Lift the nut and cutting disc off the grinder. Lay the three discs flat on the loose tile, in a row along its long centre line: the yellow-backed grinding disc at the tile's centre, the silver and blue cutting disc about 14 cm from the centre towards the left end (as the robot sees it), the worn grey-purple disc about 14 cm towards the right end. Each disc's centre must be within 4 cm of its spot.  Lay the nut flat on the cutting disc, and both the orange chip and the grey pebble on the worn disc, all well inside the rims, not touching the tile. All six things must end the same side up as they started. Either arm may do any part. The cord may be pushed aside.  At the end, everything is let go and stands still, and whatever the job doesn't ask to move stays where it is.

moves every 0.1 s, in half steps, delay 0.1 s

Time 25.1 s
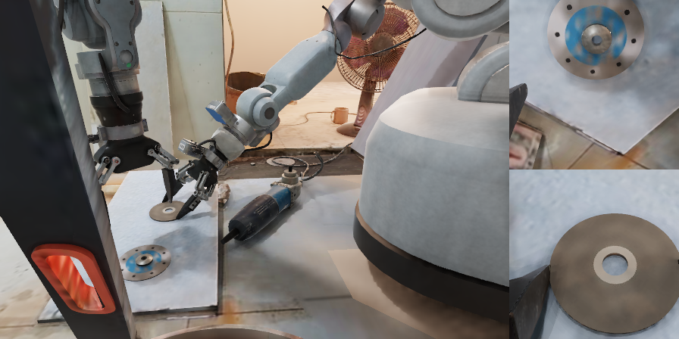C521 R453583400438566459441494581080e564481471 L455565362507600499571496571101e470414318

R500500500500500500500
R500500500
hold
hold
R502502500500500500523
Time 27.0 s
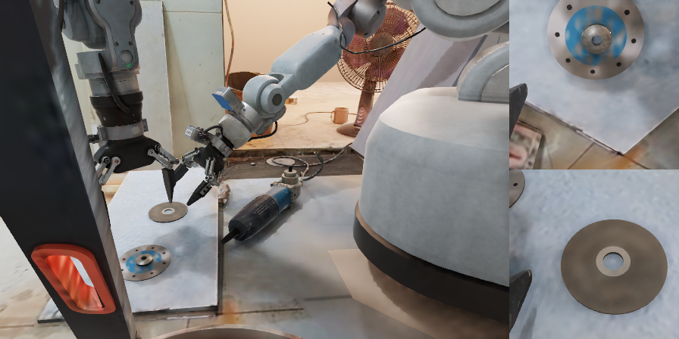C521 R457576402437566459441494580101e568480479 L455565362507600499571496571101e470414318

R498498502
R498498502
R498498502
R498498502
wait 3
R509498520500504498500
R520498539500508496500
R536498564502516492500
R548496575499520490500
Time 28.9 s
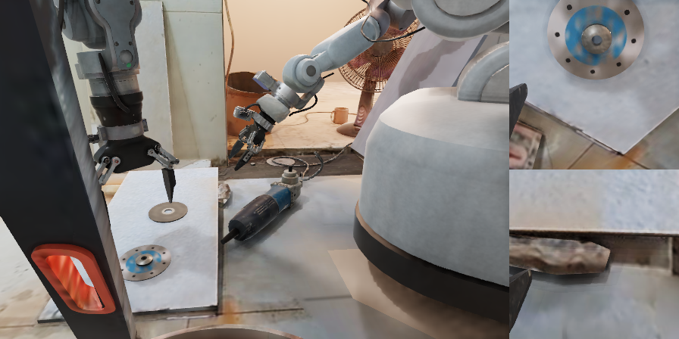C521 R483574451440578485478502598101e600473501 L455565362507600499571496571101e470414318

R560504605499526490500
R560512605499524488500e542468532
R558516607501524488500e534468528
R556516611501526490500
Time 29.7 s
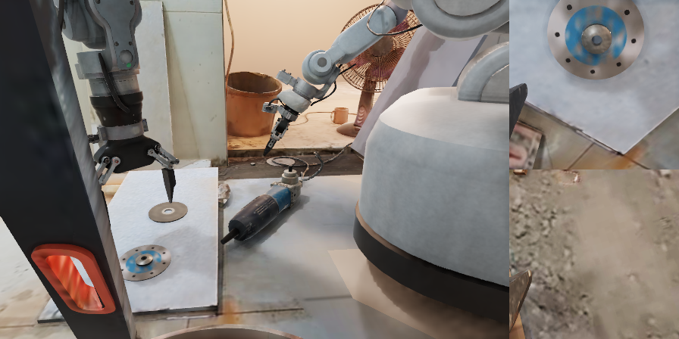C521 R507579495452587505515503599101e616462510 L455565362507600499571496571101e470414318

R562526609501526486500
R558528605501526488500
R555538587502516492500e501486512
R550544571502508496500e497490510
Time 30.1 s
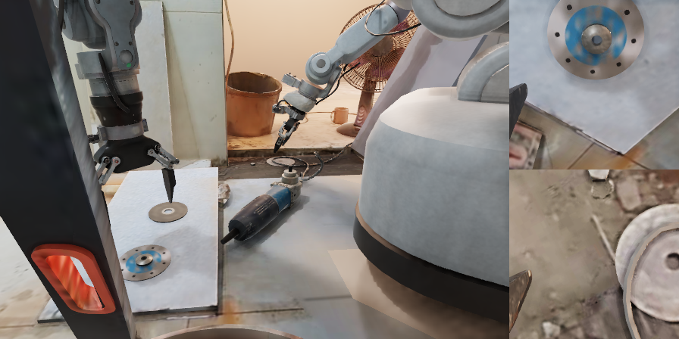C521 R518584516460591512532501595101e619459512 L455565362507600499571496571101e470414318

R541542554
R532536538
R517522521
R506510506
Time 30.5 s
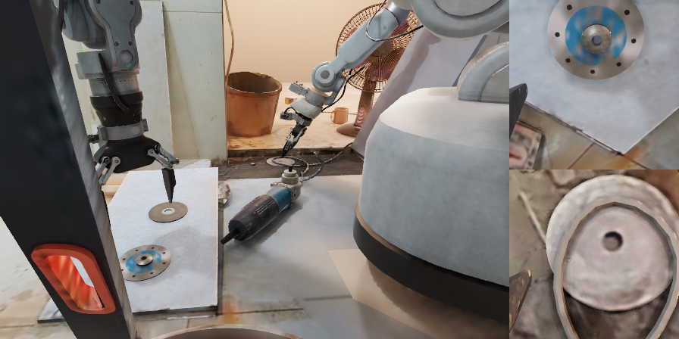C521 R525591526462591514535500594101e619458513 L455565362507600499571496571101e470414318

hold
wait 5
R500506500
R500512500
R500512500
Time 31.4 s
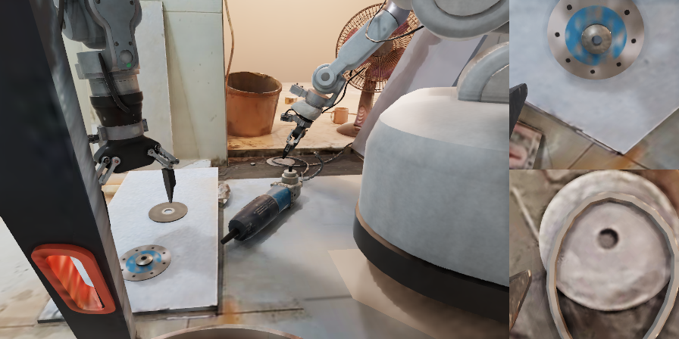C521 R525593526462591514535500594101e618459513 L455565362507600499571496571101e470414318

R500512500
R500512502
R502512500
R502512502
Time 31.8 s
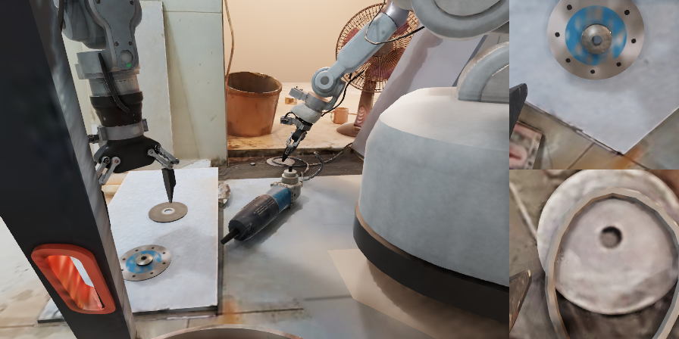C521 R525595526462591514535500594101e617460512 L455565362507600499571496571101e470414318

R500514500
R500512500
R502512502
R502512502
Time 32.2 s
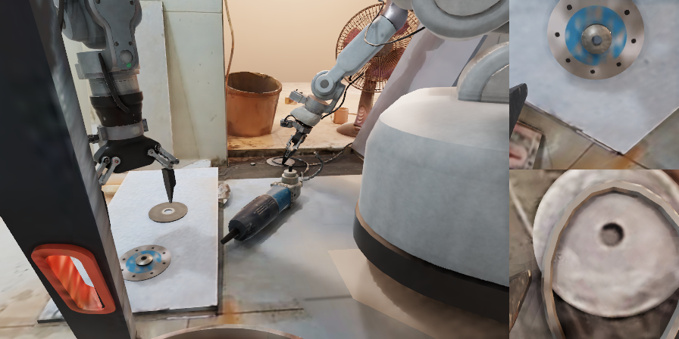C521 R525598525462591514535500594101e616462511 L455565362507600499571496571101e470414318

R502510502
R500506500
R500504502
R500504500
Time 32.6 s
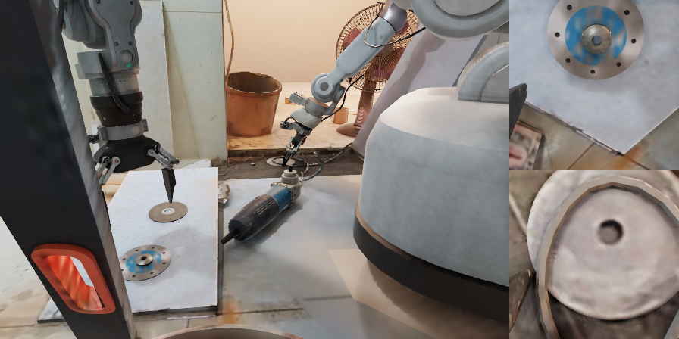C521 R525599526462591514535500594101e615462510 L455565362507600499571496571101e470414318

R502506502
R500500500
R500500500
hold
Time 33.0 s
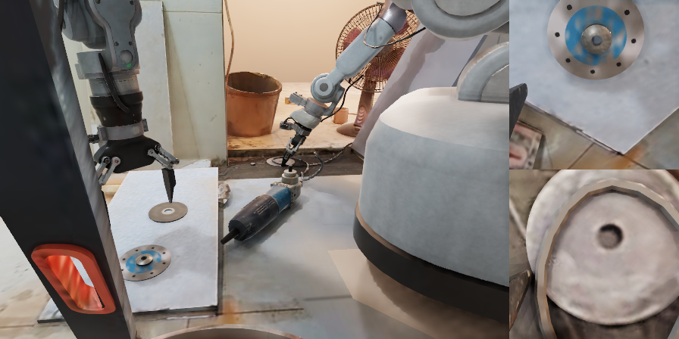C521 R524599526462591514535500594102e615463510 L455565362507600499571496571101e470414318

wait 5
R498500500
R496504500
R496506502
R498510500
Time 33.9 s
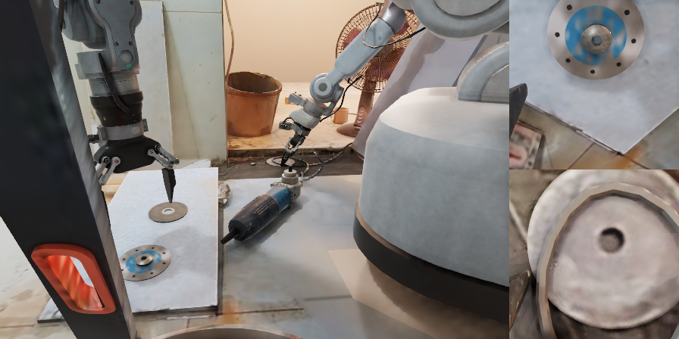C521 R524599526462591514535500594102e614463510 L455565362507600499571496571101e470414318

R502512500
R508514498
R512510491498500498494
R512502495500500498494
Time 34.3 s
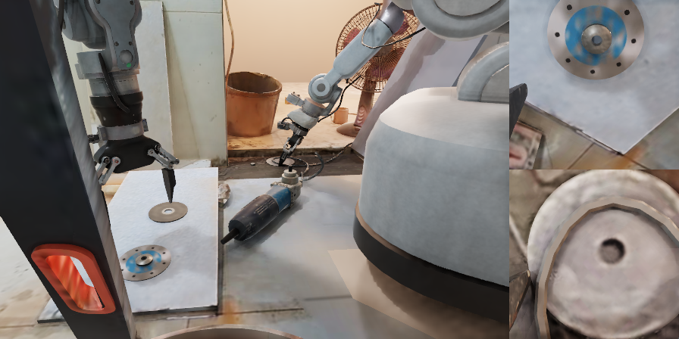C521 R522599527461591515535500594102e613463510 L455565362507600499571496571101e470414318

R514510491498500498494
R512508495498500498504
R506504498
R506504498
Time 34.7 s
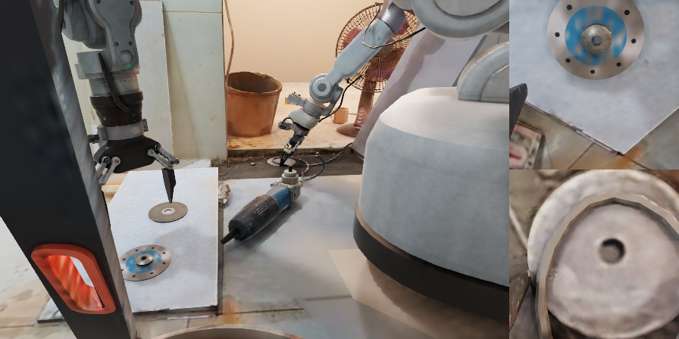C521 R523599526461591514535500594102e614463510 L455565362507600499571496571101e470414318

R506502498
R506500498
R506498498
R500500500
R500500500
hold
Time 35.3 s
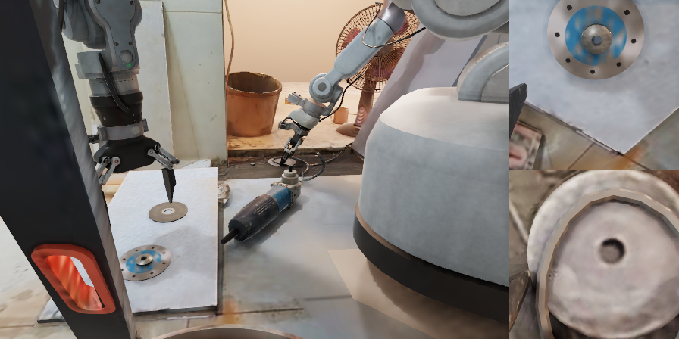C521 R523599526462591514535500594102e614463510 L455565362507600499571496571101e470414318

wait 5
R496492500
R490484501
R476482503
R462484504
R446488505
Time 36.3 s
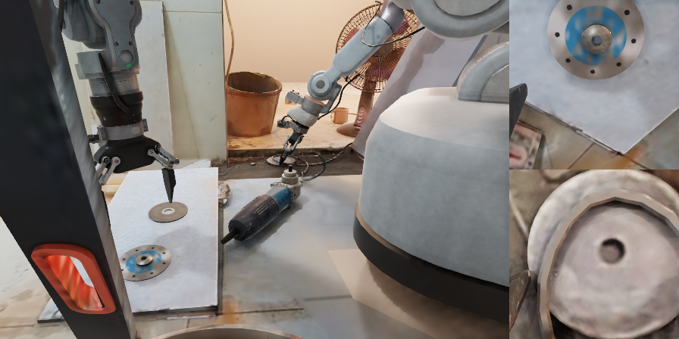C521 R522598526463592514534500594102e613463511 L455565362507600499571496571101e470414318

R440492503
R436494501
R436494500
R437490487
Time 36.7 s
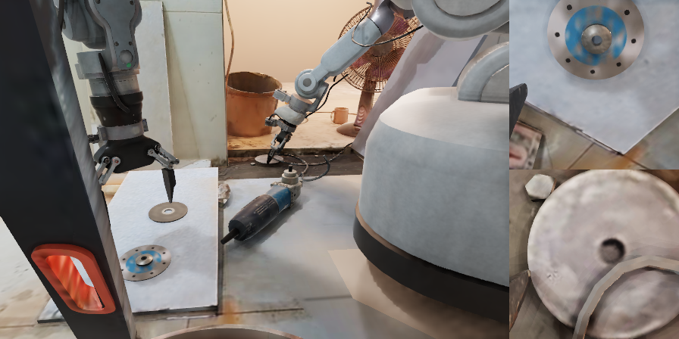C521 R510596525462592513534500594102e606465510 L455565362507600499571496571101e470414318

R441488479502496500500
R446476457502486500500
R453464442502480502500
R454456424502476502500
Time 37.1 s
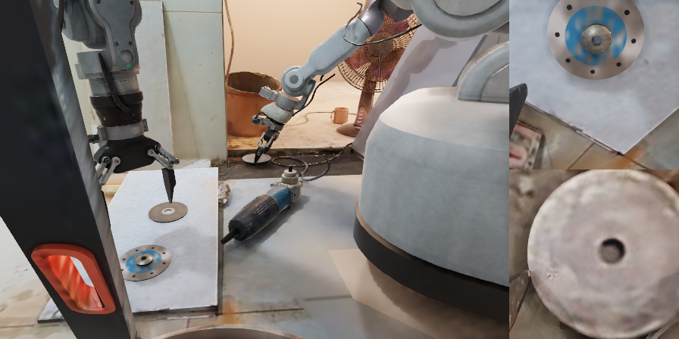C521 R499593519462592512529499596102e600467509 L455565362507600499571496571101e470414318

R453452418502476500500e477482519
R447450411500476502500e467480520
R443448411502474502500
R447450407502472500500
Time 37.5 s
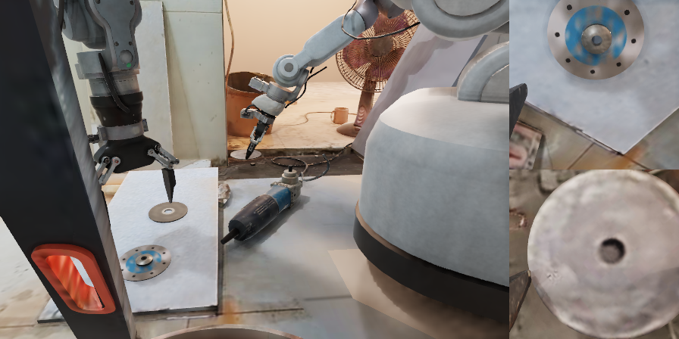C521 R491585503460592507513498599102e595464511 L455565362507600499571496571101e470414318

R443448403500472502500
R441452405502474502500e440484507
R443460403502472500500e426480506
R441470401502470500500
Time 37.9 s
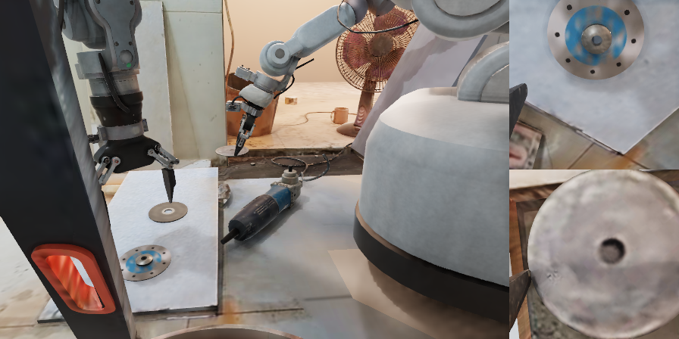C521 R481576483460592501494497600102e586463511 L455565362507600499571496571101e470414318

R443482403502472502500
R445492403502474500500
R447498407504474500500e403480475
R443498409504474500500e394470474
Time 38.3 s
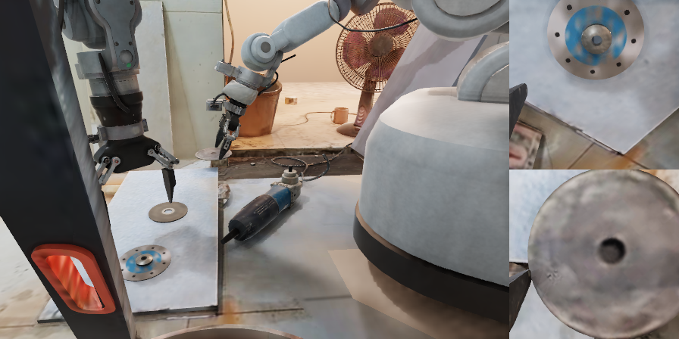C521 R470573462461592493474496597102e571463507 L455565362507600499571496571101e470414318

R441498415506472500500
R446506425504476500500
R452516435504478500500
R462526456502490500500e433484452
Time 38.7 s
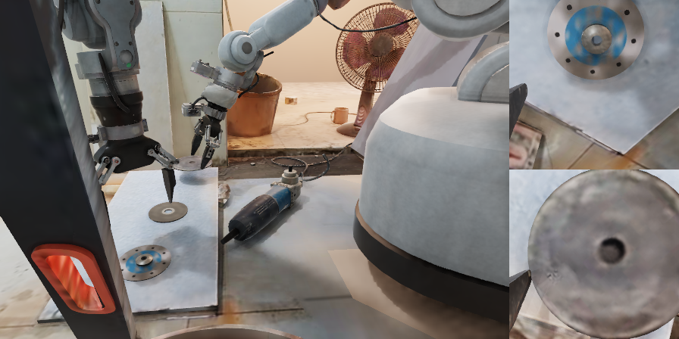C521 R459573443463592487456495590101e553459498 L455565362507600499571496571101e470414318

R464532468e443488451
R469536486
R475536487
R488524497
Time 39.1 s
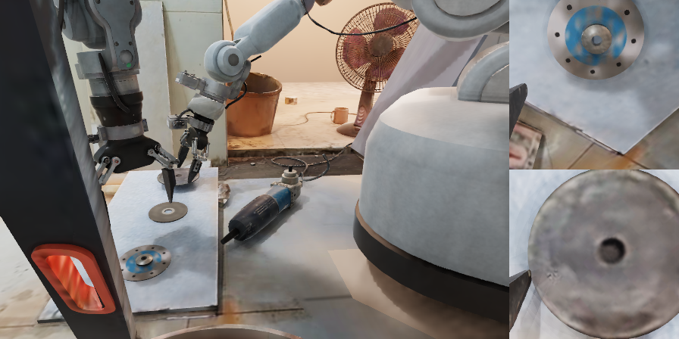C521 R453579435463592486454495588101e543458489 L455565362507600499571496571101e470414318

R496510504
R498502506
hold
hold
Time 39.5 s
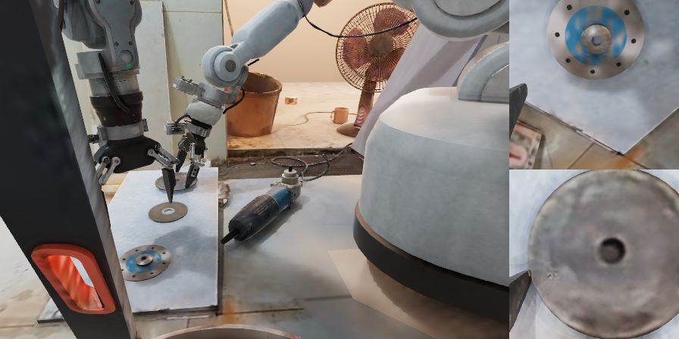C521 R452581434463592487454494589101e542459486 L455565362507600499571496571101e470414318

hold
R498502502
R498506502
R500508502
R502508498
R502506498e490492495
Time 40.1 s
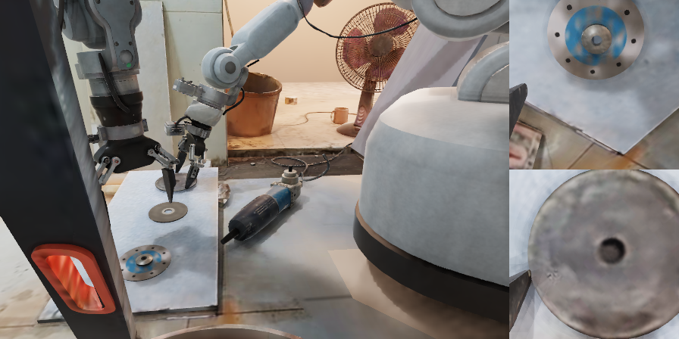C521 R451582435463592487454494589101e542459486 L455565362507600499571496571101e470414318

R500506498e488490495
R496504502
R496504502
R498506502
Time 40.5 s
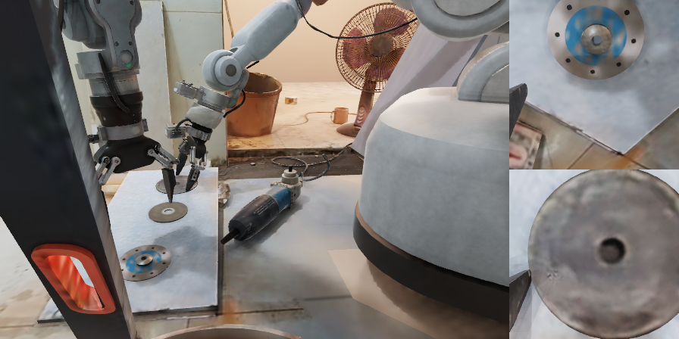C521 R452583434463592487454494589101e541459485 L455565362507600499571496571101e470414318

R500500500
R500500500
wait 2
R502500500500500500514
hold
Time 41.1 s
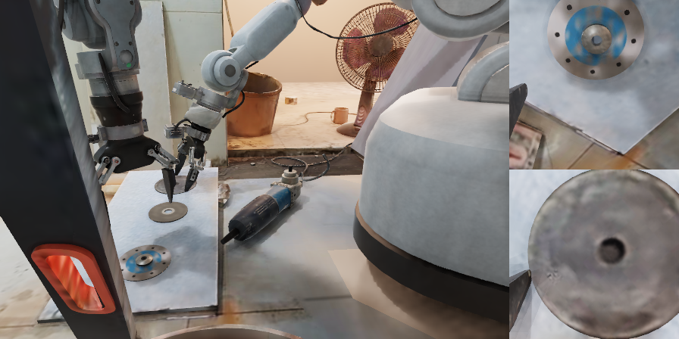C521 R451583434463592487454494589101e540459484 L455565362507600499571496571101e470414318

hold
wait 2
R506498504
R512496507
R514484507
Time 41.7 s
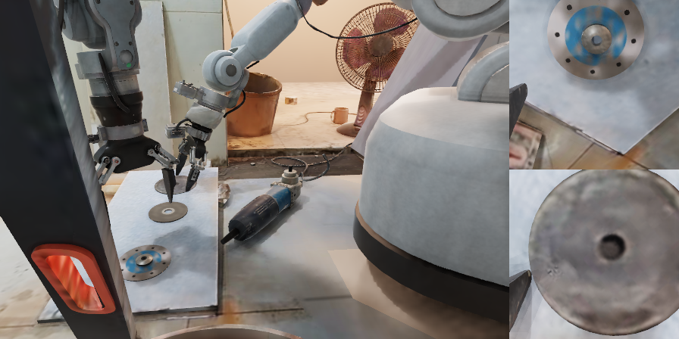C521 R452583435463592487454494589102e541459486 L455565362507600499571496571101e470414318

R512472503
R508462500
R508458500
R504472498e493476520
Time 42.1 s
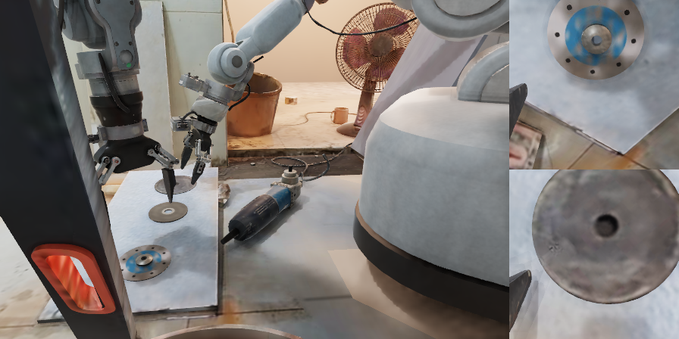C521 R455578437463592488454494589102e543457491 L455565362507600499571496571101e470414318

R498488496e488482507
R496496498
hold
hold
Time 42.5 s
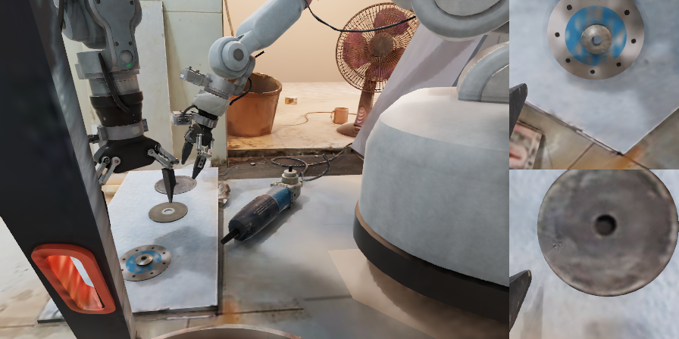C521 R456576437463592487454494589102e543454494 L455565362507600499571496571101e470414318

hold
R507498520498498502494
R518496541498494502494
R536498576498492502487
R543492586494490504487
R552494603494488504487
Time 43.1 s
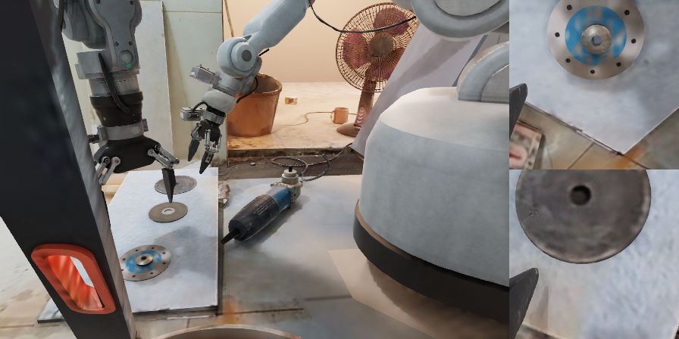C521 R460575446462591483450495587091e547450502 L455565362507600499571496571101e470414318

R556492609494488504487e550452573
R556494613494488504487e552454565
R556496615494486504487
R558508617494488504487
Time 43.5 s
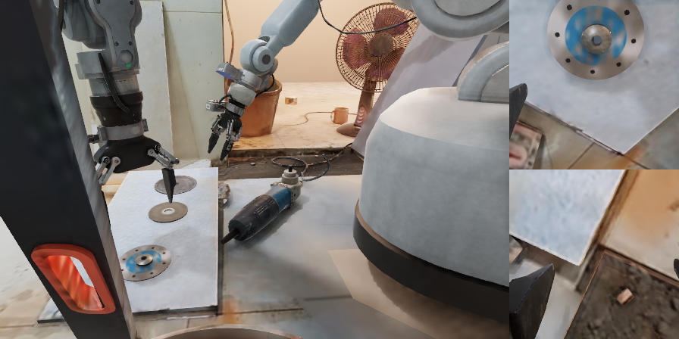C521 R471574468460588475442497582074e557442516 L455565362507600499571496571101e470414318

R557518621496488504487
R557532623496488502487
R555540623496490504487
R559546627496490504487
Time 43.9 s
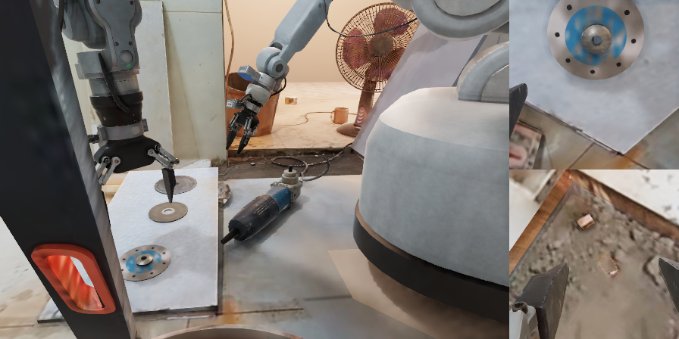C521 R481577489460585466434499575057e566440521 L455565362507600499571496571101e470414318

R561548627496490502487
R553542619498492502491
R544536606500492502495
R531526582500496502500
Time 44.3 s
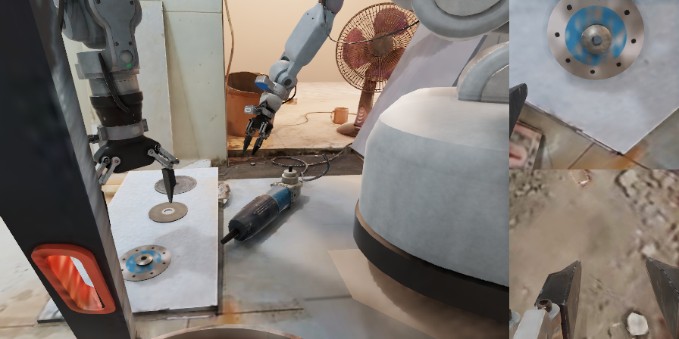C521 R493584510461582458427501569042e568448518 L455565362507600499571496571101e470414318

R522520567502498502500
R512512539
R505506524
R502500508
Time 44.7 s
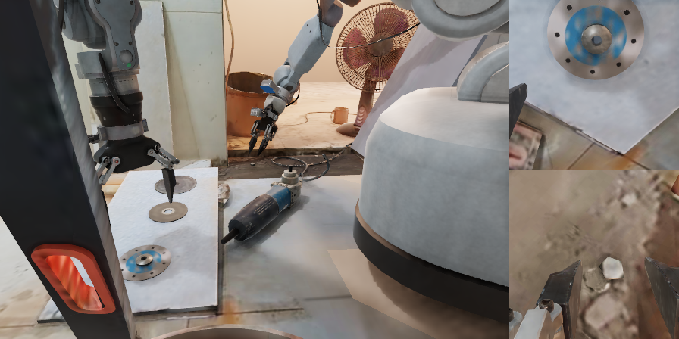C521 R496588520462582458426500567041e566457510 L455565362507600499571496571101e470414318

hold
hold
hold
hold
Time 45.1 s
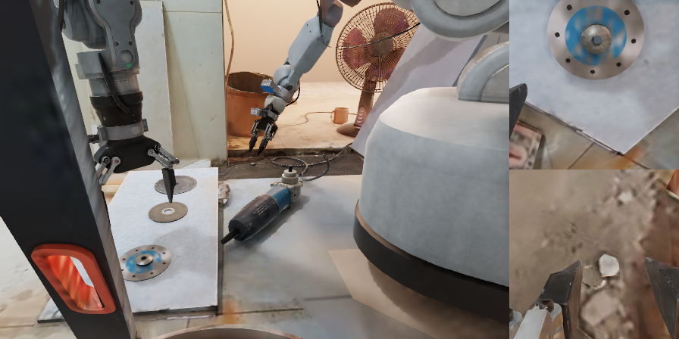C521 R496587520461582458426500567041e565458509 L455565362507600499571496571101e470414318

R498516496
R493532490
R498534492504504500500
R505516512506504500500
R503502518
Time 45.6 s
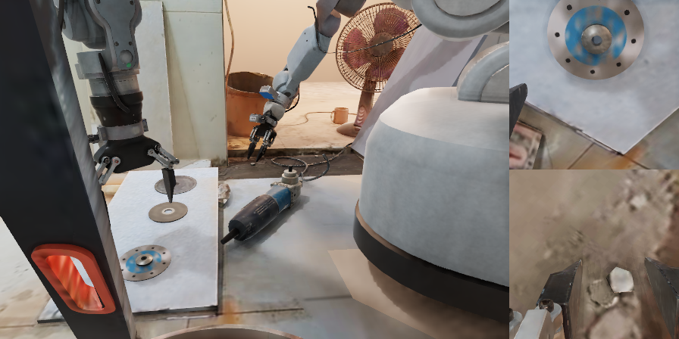C521 R496592517461582458426500568041e562465499 L455565362507600499571496571101e470414318

R498498506
hold
hold
R498502502498512500500
R496506502498522500500
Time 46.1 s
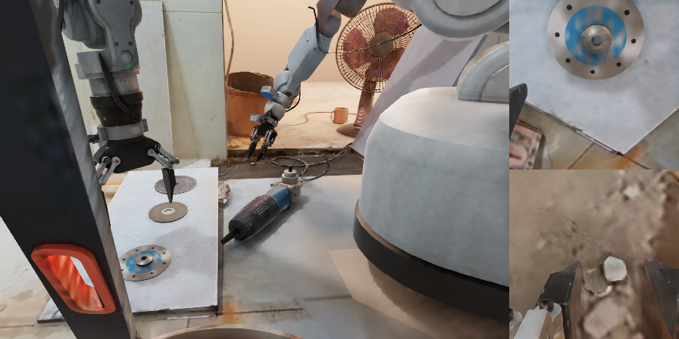C521 R496593518460582459428499569041e563465500 L455565362507600499571496571101e470414318

R498512498498516500500
R501510476
R495518482
R503518510
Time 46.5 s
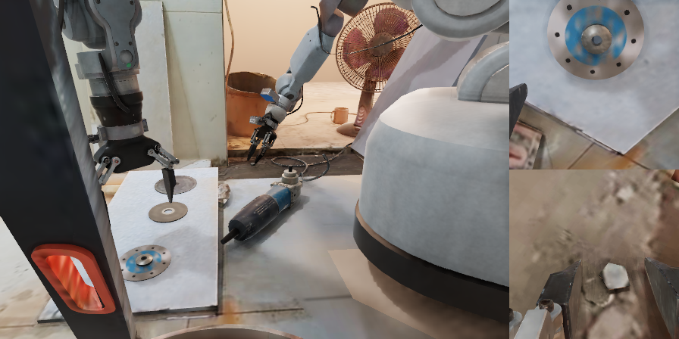C521 R495595517457581461433500575041e565464501 L455565362507600499571496571101e470414318

R505510518502502500494
R500504506500500500494
R498502500498498500487
R498502500498498500487
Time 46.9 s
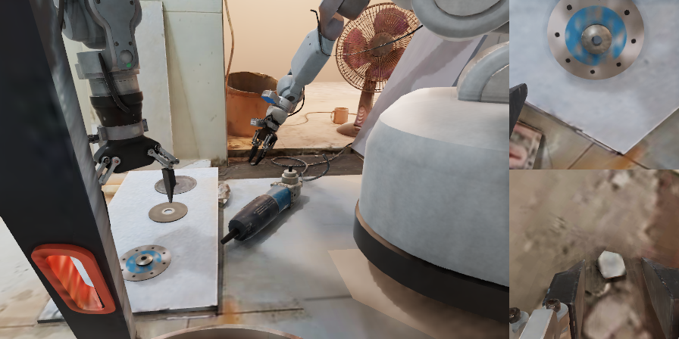C521 R495596519456582463434499575035e564467498 L455565362507600499571496571101e470414318

R498502500498498500487
R498502500498498500487
R498502500498498500487
R500502500498498500489
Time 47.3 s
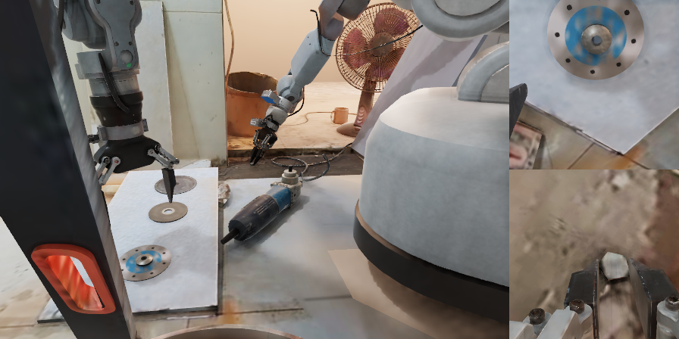C521 R495596519456582464434499575020e564467498 L455565362507600499571496571101e470414318

R500502500498498500494
R500502500498498500494
R500502500498498500494
R500502500498498500504
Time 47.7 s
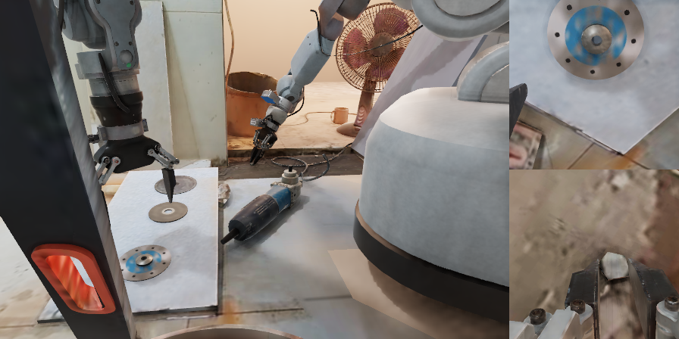C521 R495596519456582464434499575020e564465500 L455565362507600499571496571101e470414318

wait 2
R500476498500502500500
R500454496
R498430470498502500500e553382629
R485424439
R468438400494500502500
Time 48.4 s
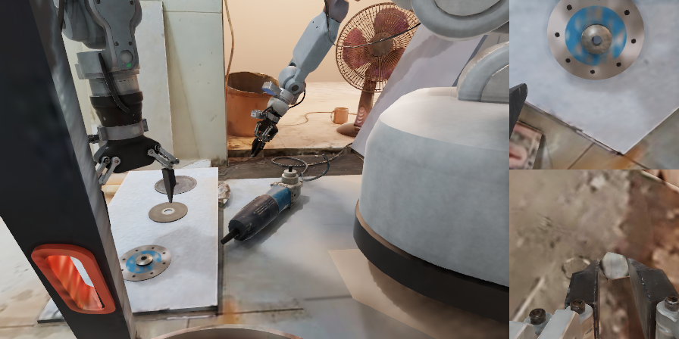C521 R495588521455584468438496578020e571451517 L455565362507600499571496571101e470414318

R460454394
R455460376498502500500
R449460375498504500500
R447460369498504502500
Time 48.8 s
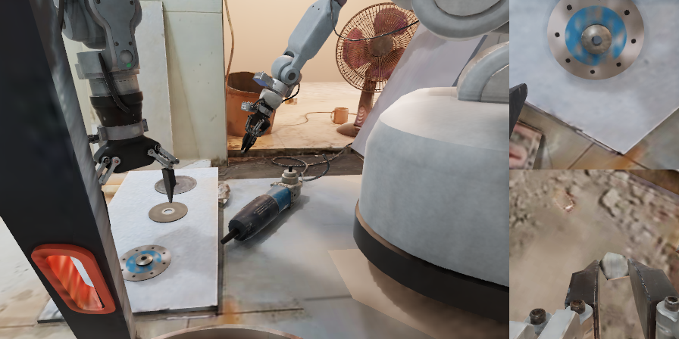C521 R487580502454584470440496580020e572442523 L455565362507600499571496571101e470414318

R445462371500506502500
R443466365498504502500
R443470367498504502500e471524476
R443480373500506502500e468534466
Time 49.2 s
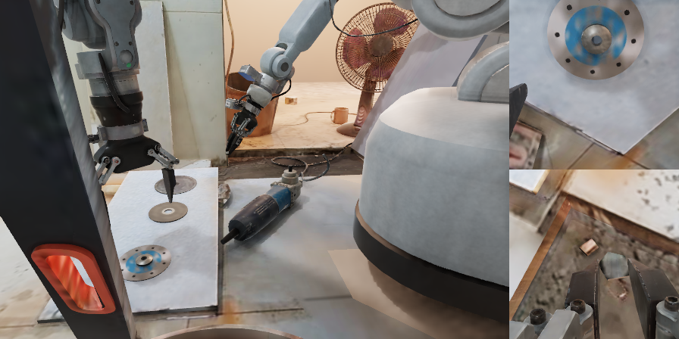C521 R476574478452584473444495583020e567442521 L455565362507600499571496571101e470414318

R447488371500506502500
R449490371500504500500
R447490375500506500500
R448492387
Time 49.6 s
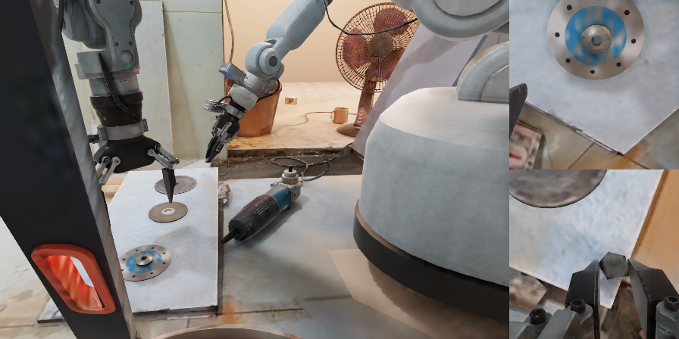C521 R465572453451584477449493585020e558449512 L455565362507600499571496571101e470414318

R454498400500504502500
R460510430
R469520446500504500500
R472530467
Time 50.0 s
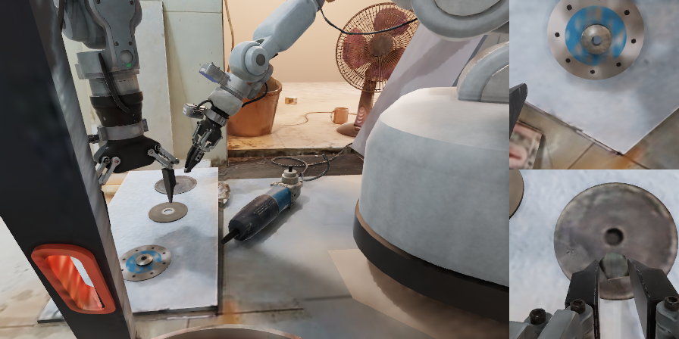C521 R456572434449583478451493587020e550455500 L455565362507600499571496571101e470414318

R475536479
R483528491
R494518500e505518482
R498514504e509516489
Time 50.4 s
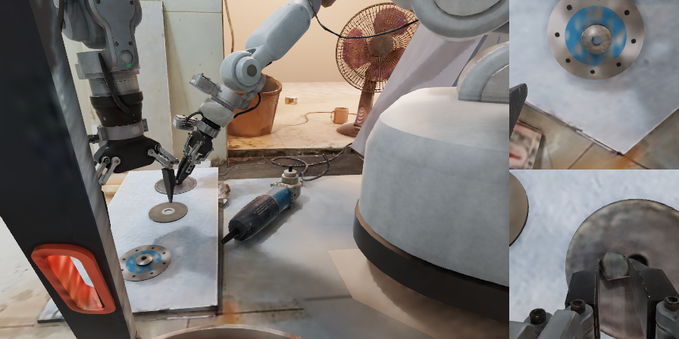C521 R452578429449584479451493587020e546459492 L455565362507600499571496571101e470414318

R500514500
R498506500
hold
hold
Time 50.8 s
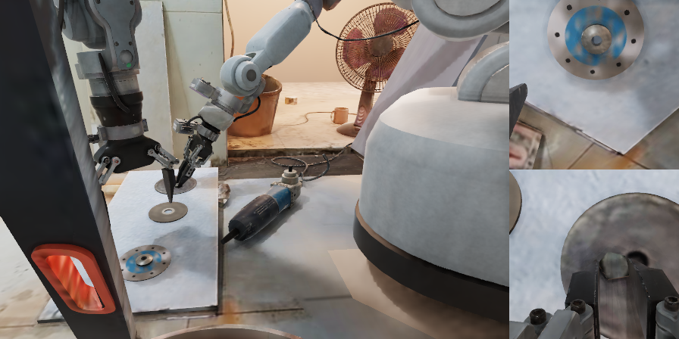C521 R452580429449584479452492587020e547461491 L455565362507600499571496571101e470414318

hold
R500502500500500500522
R500502500500500500522
R500500500500500500516
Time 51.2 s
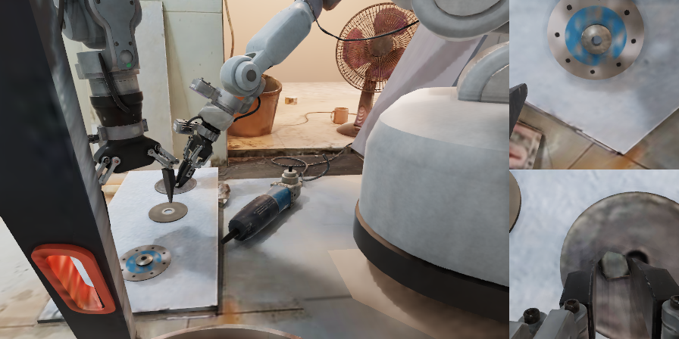C521 R452580430449584479452492587030e547461491 L455565362507600499571496571101e470414318

hold
hold
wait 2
R504480502
R506464504
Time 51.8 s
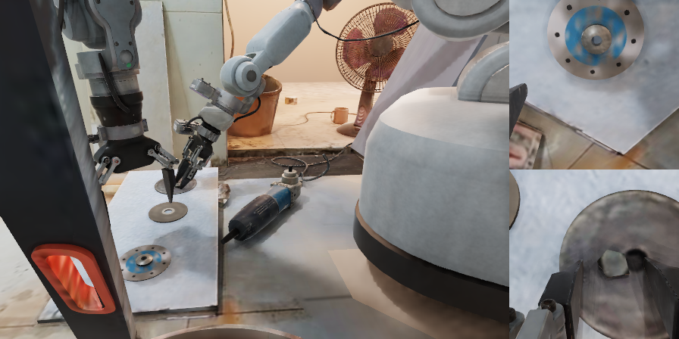C521 R452580430450584479452492587040e548461491 L455565362507600499571496571101e470414318

R504456504
R504458500
R504474498
R500488498
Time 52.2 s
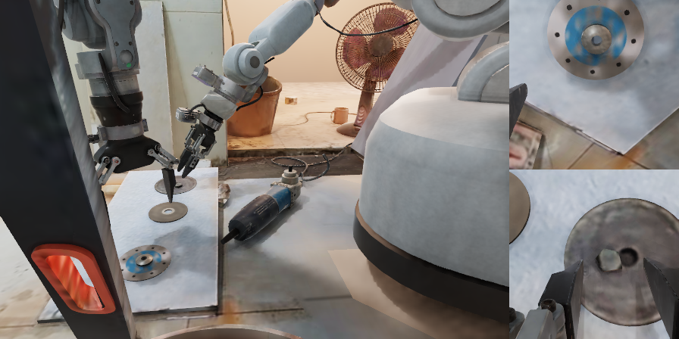C521 R454573430449584479452492587040e549458496 L455565362507600499571496571101e470414318

hold
hold
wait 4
R509500518498496500500
R516500535498492500500
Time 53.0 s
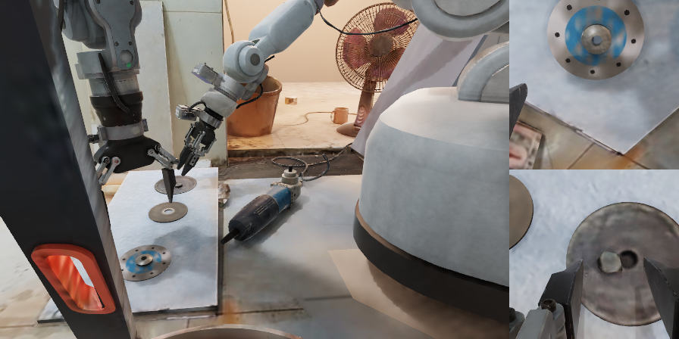C521 R454571430449584478451493587040e549457498 L455565362507600499571496571101e470414318

R526504565500486498500
R532502572498482498500
R537502594496480500500
R544502604496478500500
